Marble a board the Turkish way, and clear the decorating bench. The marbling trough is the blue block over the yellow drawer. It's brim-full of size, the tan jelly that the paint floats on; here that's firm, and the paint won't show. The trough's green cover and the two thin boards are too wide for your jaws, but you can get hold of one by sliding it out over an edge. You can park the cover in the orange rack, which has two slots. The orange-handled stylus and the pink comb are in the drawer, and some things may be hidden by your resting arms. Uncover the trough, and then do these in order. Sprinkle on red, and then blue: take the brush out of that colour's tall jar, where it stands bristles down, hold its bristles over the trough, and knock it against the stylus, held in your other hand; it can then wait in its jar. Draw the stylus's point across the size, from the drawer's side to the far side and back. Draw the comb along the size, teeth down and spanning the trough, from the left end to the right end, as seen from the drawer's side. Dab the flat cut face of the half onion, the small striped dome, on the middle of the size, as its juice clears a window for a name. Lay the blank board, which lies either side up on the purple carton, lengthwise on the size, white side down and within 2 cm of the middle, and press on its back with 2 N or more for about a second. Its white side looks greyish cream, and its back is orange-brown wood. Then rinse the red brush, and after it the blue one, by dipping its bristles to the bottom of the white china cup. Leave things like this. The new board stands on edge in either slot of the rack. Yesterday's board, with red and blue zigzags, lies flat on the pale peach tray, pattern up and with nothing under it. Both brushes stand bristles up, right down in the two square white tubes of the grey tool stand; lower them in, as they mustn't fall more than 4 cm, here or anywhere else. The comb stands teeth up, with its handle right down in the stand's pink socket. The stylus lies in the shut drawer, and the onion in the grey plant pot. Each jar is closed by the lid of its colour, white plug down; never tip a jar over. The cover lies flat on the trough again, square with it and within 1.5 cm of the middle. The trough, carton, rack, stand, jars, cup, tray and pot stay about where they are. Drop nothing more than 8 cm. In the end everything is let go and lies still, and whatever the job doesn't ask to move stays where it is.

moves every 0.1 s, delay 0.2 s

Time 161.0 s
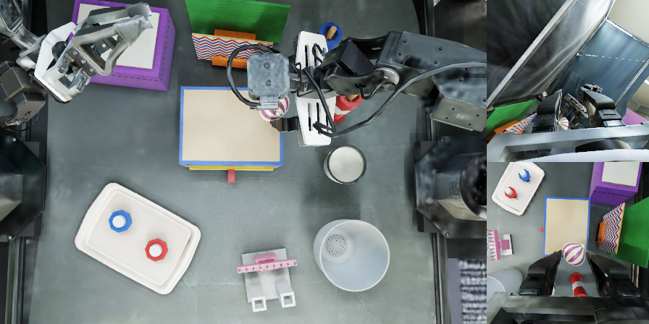C585 R511636282457590500497498600047 L476596302585465539507434425040

R467517496
R481511499
R489501500
R491496500501499503490
R492494500501499503490
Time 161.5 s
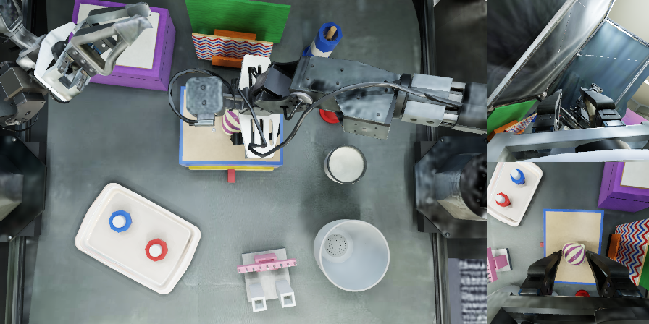C585 R500646280461592499498500600047 L476595302585465539507434425040

R493493500501500503490
R494494501
R493494500
R495495500
R496496499
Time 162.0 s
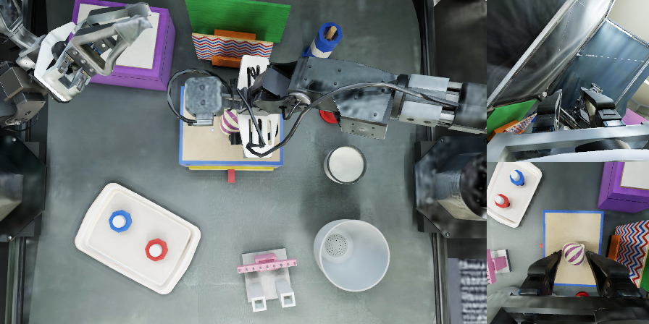C585 R499646280460592499498500600047 L476595302585465539507434425040

R498497500
hold
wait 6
R500502499
R500506498
R501512497501500500490
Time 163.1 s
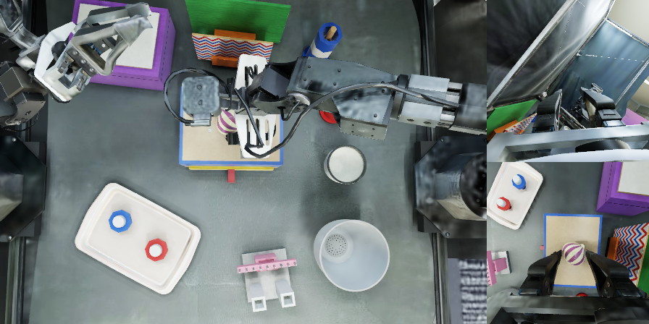C585 R498645280459591500498499600047 L476595302585465539507434425040

R502518497
R503520497
R504519498
R505515498
R505511498
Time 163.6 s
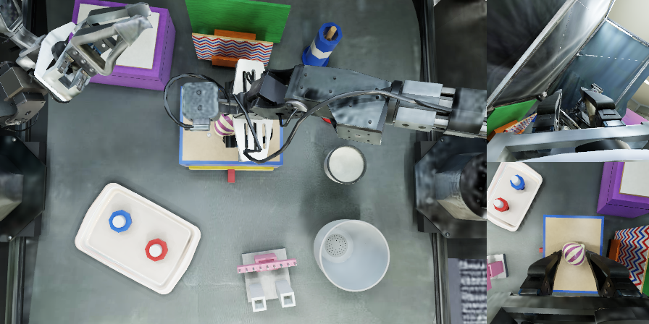C585 R497648280457590501498498600047 L476595302585465539507434425040

R505509498
R505508498
R504509498
R503506498
R502503499
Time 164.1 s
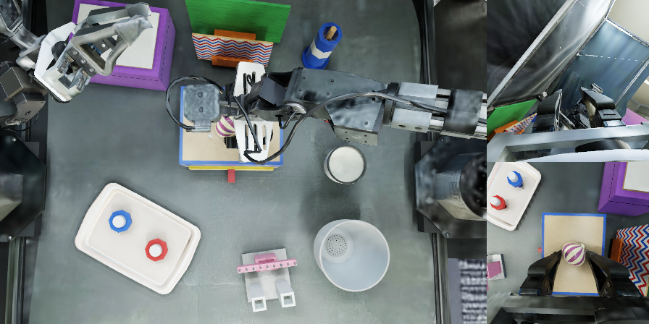C585 R497650279458591501498498600047 L476596302585465539507434425040

R502503500
R502504499
R501502499
R502503500
R501503499
R502503500
R502495500501499499490
R501486499
R507473494501500497490
R511462489501501497490
R522459475501501497490
R532464463501501495490
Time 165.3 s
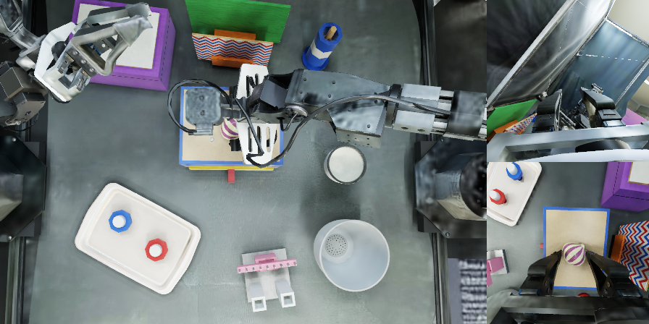C585 R500648278463593501498498600047 L476596302585465539507434425040

R541472456501501493490
R546479453500501492490
R548484454500501491490
R549488454501501491490
R549493453501502490490
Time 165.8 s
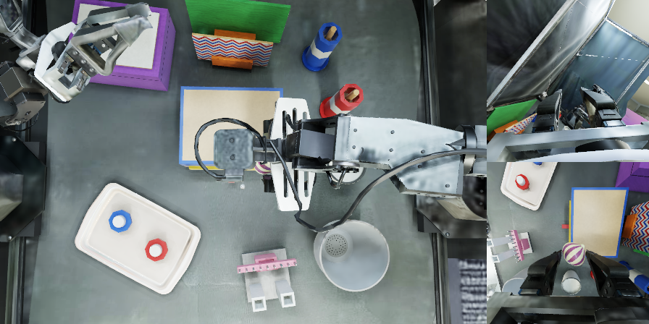C585 R516637260473596501500499600047 L476596302585465539507434425040

R549496453501502490490
R548500454500501490490
R548503455500502491490
R548506455500502491490
R548509454500501490490
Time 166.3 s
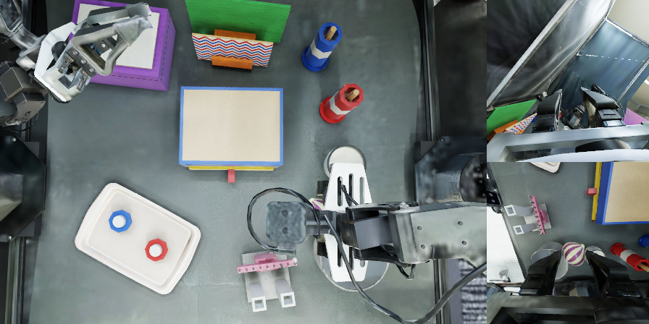C585 R537635238488599501504500600047 L476596302585465539507434425040

R539509462500501492490
R530508471501501494490
R516505486501501497490
R507502495
hold
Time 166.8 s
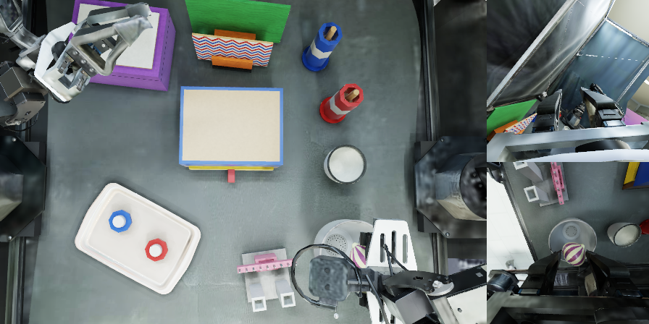C585 R555639219500600500505500600047 L476596302585465539507434425040

R499499502
R499499502
R499499502
R499499502
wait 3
R499506500
R498513500
R498526501
R498535502500501499490
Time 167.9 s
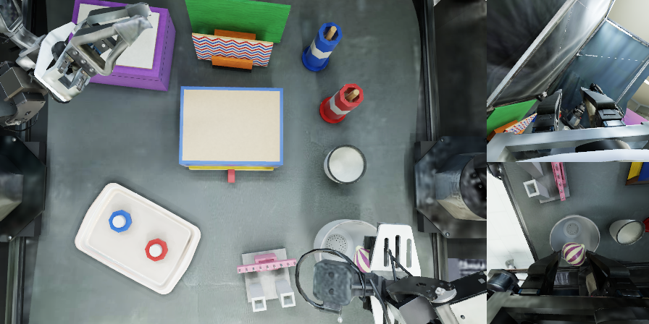C585 R555640219500600501506499600047 L476596301585465539507434425040

R497538502
R498539502499501500490
R499531501
R501524501
R502516501
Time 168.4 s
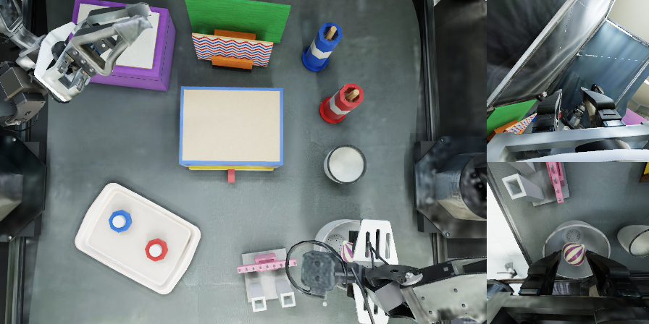C585 R554653220499600500507500600047 L476596301585465539507434425040

R502509501
R502506502
R502504501
R502504501
R502504501
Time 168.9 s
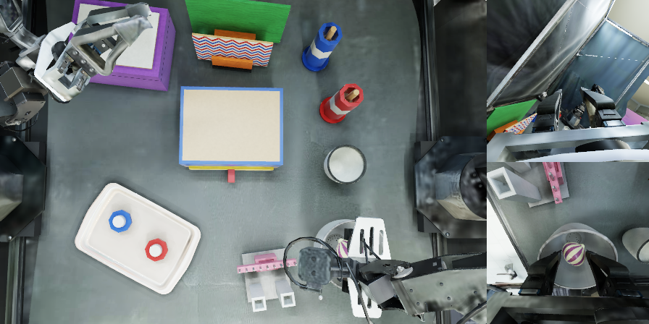C585 R553658220499600500508500600047 L476595301585465539507434425040

R501503501500500499514
R501502501501500499507
hold
hold
hold
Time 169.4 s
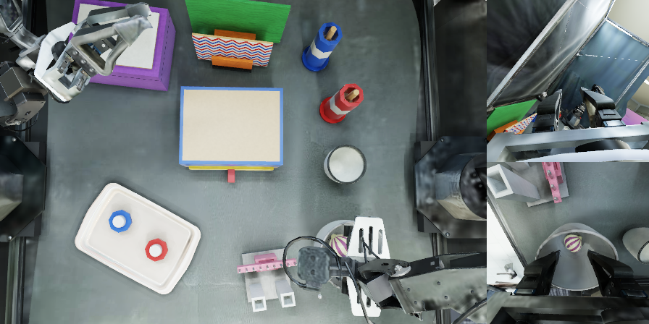C585 R554659220500600500508500600055 L476595301585465539507434425040

hold
hold
hold
R500491500 L501502506502497506500
R500483499 L502504512505494511500
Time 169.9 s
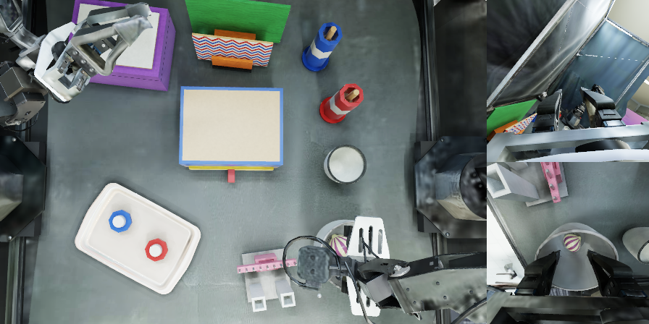C585 R554659220500600500508500600054 L476595301585465539507434425040

R499467499 L502509522508490519500
R497454498 L502513530509487525500
R497456498 L499519535508487530507
R497464498 L498522536507488531507
R498479498 L494525534506490532506
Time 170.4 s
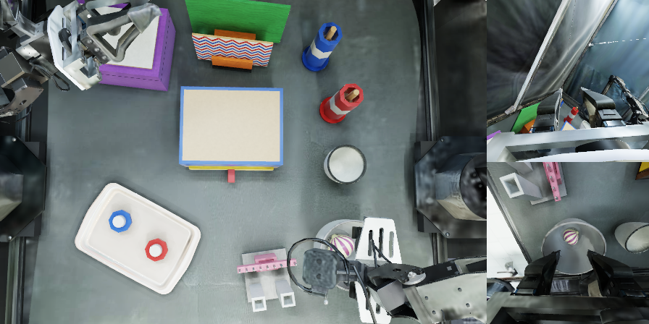C585 R555649221502600501508499600054 L477600309586484548533447422041

R497488497 L493527533504492533500
R497494497 L489530530502494534500
R497495497 L487532528501496535500
R498495498 L485535525498499535506
R498495498 L484535522496501534506
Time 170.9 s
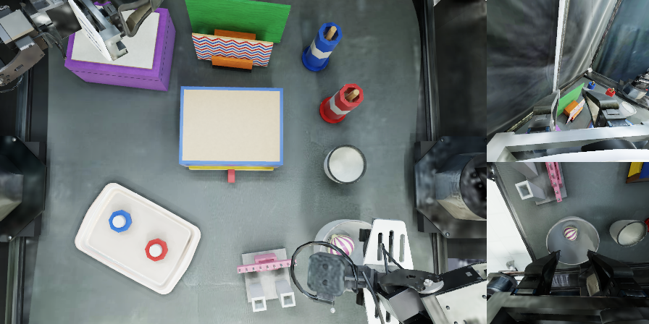C585 R555643221502600501508499600054 L473613323578522559563481424048

R498497498 L480535519495503534506
R498498498 L479533516494505534500
R499498498 L478531511491507533505
L478529508490509532500
L478525504488512530505
